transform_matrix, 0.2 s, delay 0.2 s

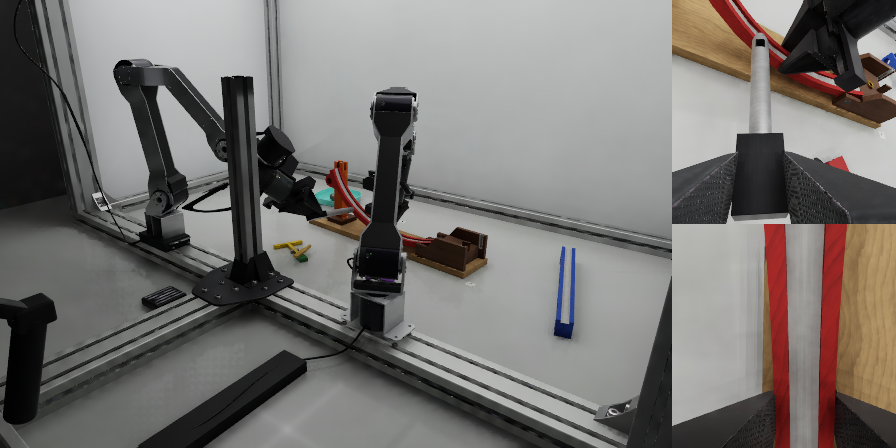R 375 -60 40, 2 18 -98, 100 -7 1, 28. L 212 23 114, 66 -39 -64, -4 -87 48, 26. Camera -594 -693 500, 72 59 -36, 63 -78 0
right matrix: 0.067 0.998 0.022 0.375 0.981 -0.070 0.180 -0.060 0.181 0.009 -0.983 0.040; gripper: 0.028
left matrix: 0.751 -0.039 0.659 0.212 0.295 -0.874 -0.387 0.023 0.591 0.485 -0.645 0.114; gripper: 0.026

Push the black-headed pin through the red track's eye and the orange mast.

right matrix: 0.078 0.997 0.014 0.376 0.984 -0.079 0.162 -0.056 0.162 0.001 -0.987 0.038; gripper: 0.000
left matrix: 0.750 -0.038 0.660 0.212 0.296 -0.873 -0.387 0.023 0.591 0.486 -0.644 0.114; gripper: 0.000
